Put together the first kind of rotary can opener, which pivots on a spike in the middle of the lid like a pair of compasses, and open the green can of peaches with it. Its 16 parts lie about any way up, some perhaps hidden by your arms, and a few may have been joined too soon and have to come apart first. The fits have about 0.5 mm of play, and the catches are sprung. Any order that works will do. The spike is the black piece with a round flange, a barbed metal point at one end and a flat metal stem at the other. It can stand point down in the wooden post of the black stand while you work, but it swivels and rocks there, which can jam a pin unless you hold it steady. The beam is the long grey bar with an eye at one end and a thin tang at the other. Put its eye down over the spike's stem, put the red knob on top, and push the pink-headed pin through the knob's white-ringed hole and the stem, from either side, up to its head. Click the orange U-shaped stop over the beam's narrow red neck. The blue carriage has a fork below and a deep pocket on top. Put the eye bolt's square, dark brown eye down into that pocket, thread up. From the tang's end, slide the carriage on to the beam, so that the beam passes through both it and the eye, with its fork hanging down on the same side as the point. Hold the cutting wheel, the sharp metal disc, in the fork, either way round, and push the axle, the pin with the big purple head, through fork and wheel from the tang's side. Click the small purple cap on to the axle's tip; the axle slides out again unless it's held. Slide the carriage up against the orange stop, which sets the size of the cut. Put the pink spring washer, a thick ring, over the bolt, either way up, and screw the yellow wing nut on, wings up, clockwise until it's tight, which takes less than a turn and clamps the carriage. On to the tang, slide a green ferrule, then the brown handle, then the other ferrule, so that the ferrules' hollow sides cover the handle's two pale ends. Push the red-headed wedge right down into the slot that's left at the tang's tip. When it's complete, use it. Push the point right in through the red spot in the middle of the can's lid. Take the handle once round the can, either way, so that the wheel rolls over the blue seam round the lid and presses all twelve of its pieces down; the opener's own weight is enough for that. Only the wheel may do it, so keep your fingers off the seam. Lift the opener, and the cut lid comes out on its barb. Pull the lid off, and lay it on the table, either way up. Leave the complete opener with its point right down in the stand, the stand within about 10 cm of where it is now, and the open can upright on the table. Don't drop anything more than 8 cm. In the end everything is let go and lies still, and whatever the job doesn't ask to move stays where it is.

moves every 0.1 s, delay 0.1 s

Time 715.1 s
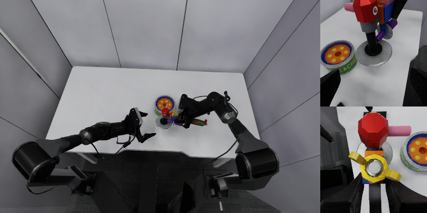C560 R522683338445583508534514593028 L498692332577553535537506407099

R495488498509499505490 L501501502
R494489498511498505490 L501501503
R494490497511498504490 L501500503
R493488499509499504490 L501500502
R493486500507500505490 L501500502
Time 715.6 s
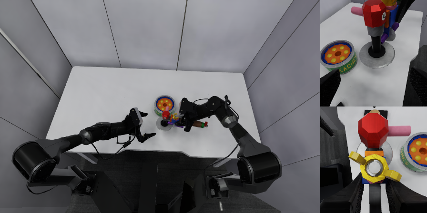C560 R522685336446583511531507595028 L498692332577553535537506407099

R493485502505501505490 L501500503
R494484503505501505490 L501500502
R494484503505501505490 L501501502
R494484503505501505490 L501501502
R494484503504501505490 L501501502
R494484503504501505490 L501501502
R493484503504501505490 L501501502
R493484502504501505490 L501500502
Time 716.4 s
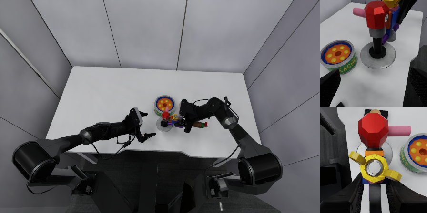C560 R522685336446583512530506595029 L498692332577553535537506407099

R494484502504501505490
R494484503504501505490
R494484503504501505490
R493484502504501505490
R493484502504501505490
R494484503504501505490
R494484503504501505490
R494484503504501505490
R493484502504501505490
R493484502504501505490
R494486503504501505490
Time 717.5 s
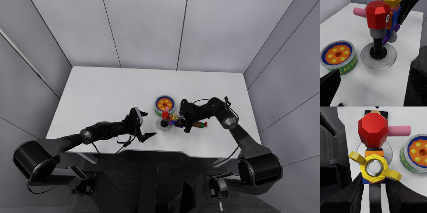C560 R522685336445583512530505595029 L498692332577553535538506407099

R495488503504501504490
R496489503504501504490
R496489502503501503490
R496489502503501503490
R496490502503501503490
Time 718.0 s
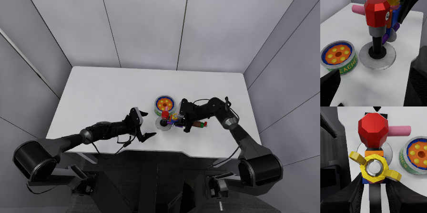C560 R521684336444582513530505595029 L498692332577553535538506408099

R496490502503501503490
R496490502503501503490
R496489502503501503490
R496490502503501503490
R497491502502501503490
R497492502502501503490
R497493502502501502490
R497493501
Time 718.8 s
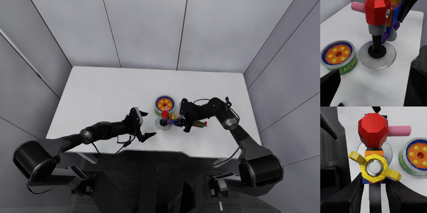C560 R521683336444581514530504595029 L498692332577553535538506408099

R498493502
R498493502
R498493502
R498493502
R498493502
R498494502
R498495502
R498496502
R499497501
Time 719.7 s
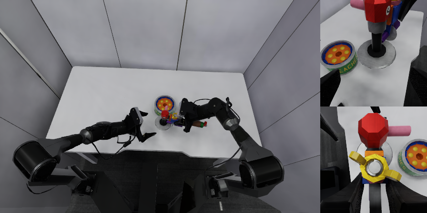C560 R521682336443581515530503595029 L498692332577553535538506408099

R499497501
R499497501
R499498502
R499498502
R499498501
R499498501
R499498502
R499498501 L508502503500501498500
R499499501 L515504505500501497500
R499498501 L522503507500502495500
R499498501 L526501507501502494500
R499498501 L525501507501502494500
R499498501 L523502506501501495500
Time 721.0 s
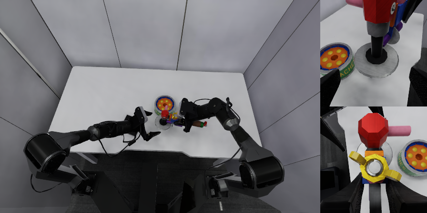C560 R521682336443581515530503595029 L505695335579552533537504407099

R499499501 L516500504501501496500
R499499501 L514500504501501497500
L512500504
L512500503
L509499502
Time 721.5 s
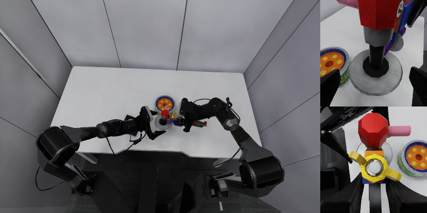C560 R521682336443580516530503595029 L510697337580550533537503407099

L509498502
L509499502
L509499502
L509500502
L508499502
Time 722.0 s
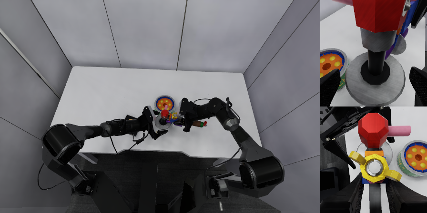C560 R521682336443580516530503595029 L513699338580550533536503407099

L506497501
L504496500
L503496500
L503496499
L502496499
L502496499
L502496499
L502496499
L502496499
L502496499
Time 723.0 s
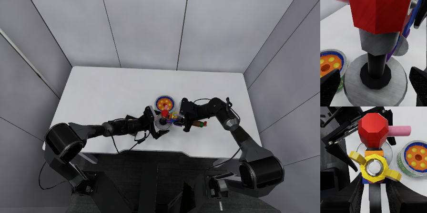C560 R521682336443580516530503595029 L515699338580550533536503407099

L502497499
L501498499
hold
L500499500500500500460
L500499500500500500460
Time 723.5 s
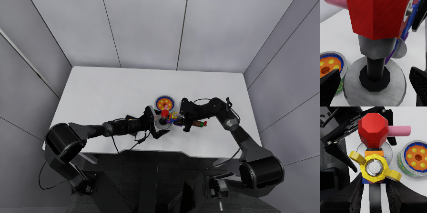C560 R521682336443580516530503595029 L515698338581549533536503407093

L500500500500500500460
L500500500501500500460
L500499500501500500460
L500499499500500500460
hold
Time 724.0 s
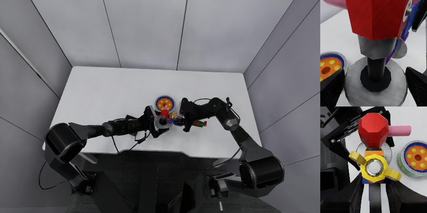C560 R521682336443580516530503595029 L515698338581548533536503407085

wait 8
L500503500
L500506500
L499508500
L499511500
L499513500
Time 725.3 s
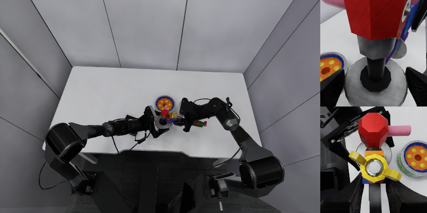C560 R521682336443580516530503595029 L515698338581548533536503407085

L499516500
L498516500
L497518500
L496521500
R499498500 L496522500498499503490
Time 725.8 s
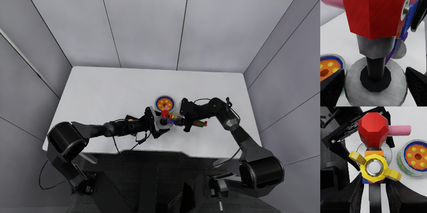C560 R521682336443581516530502595029 L516699338583545533536504407085

R498498500 L495524500498499503490
R498497500 L494526500498499504490
R498497500 L494526500497499504490
R497496500 L493528500497499505490
R498497500 L494523501498499504490
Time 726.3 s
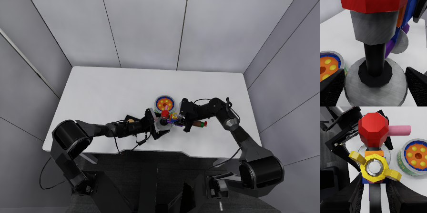C560 R521682336443580516531503595029 L516704338582546533535503406085

L496513503
R502502499 L497509504
R503502499 L498509504
R503502499 L498508504
R503502499 L498506504
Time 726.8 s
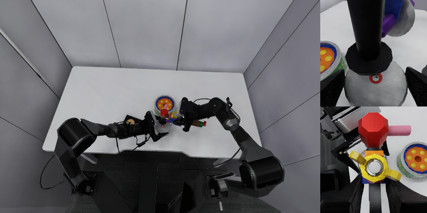C560 R520681336441579516531504595029 L515709337581549532535503406085

R503502499 L498503504
R503502500 L498501504
R503502500 L498501504
R502502500 L498501504
R502503499 L498501504
R502503499 L498501504
R502503499 L498501504
R502503499 L498501504
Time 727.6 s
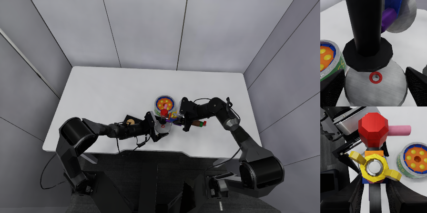C560 R520681336441579516531503595029 L515710337581549532535503406085

R502503499 L498501503
R502502499 L498501501
R502502499
R501501500
hold
